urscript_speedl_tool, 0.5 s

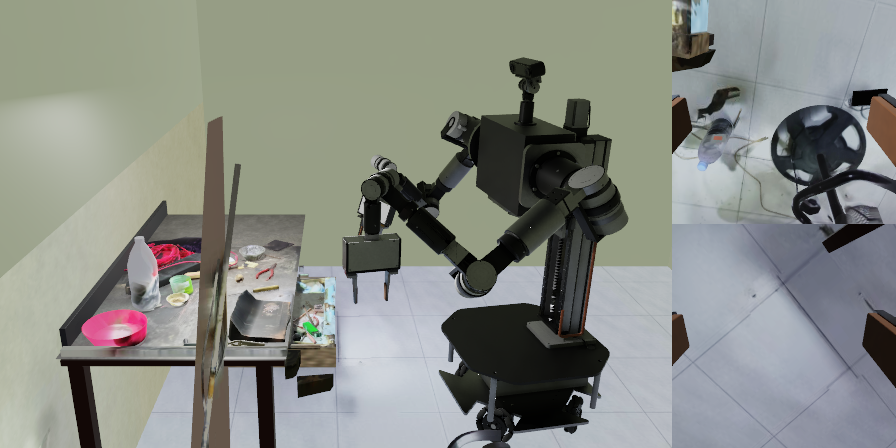R 128 950 2443, -28 96 -7, -77 -18 62, 74. L 90 758 1527, 0 100 0, 98 0 21, 74. Base. Camera 873, 0 34 94, 100 0 0

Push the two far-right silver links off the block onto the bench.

speedl(in_tool([0.000, 0.000, 0.000, 0.00, 0.00, 0.00]), a=5) # right
rq_move(0) # right
speedl(in_tool([0.000, 0.000, 0.000, 0.00, 0.00, 0.00]), a=5) # left
rq_move(0) # left
set_base([0.051, -0.003, -0.080])
